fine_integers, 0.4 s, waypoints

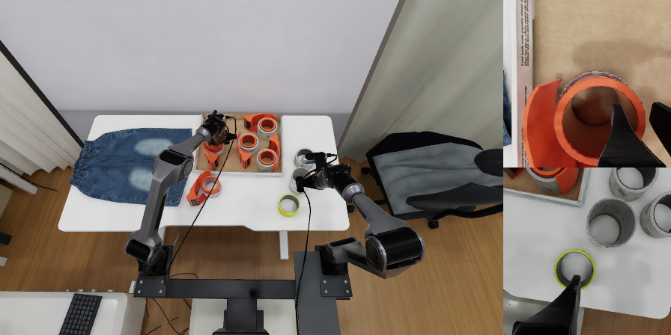R 242 -250 197, 32 7 -95, 16 -99 -1, 99. L 513 108 62, 29 0 -96, 5 -100 1, 29. Camera -163 -19 1061, 48 -1 -88, 0 -100 1
24206,-25023,19653,-30496,-2437,-5058,9940,51304,10829,6150,31033,724,4631,2896

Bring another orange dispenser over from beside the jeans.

24213,-25022,19648,-30498,-2439,-5061,9978,51260,10953,5814,31115,659,4593,0
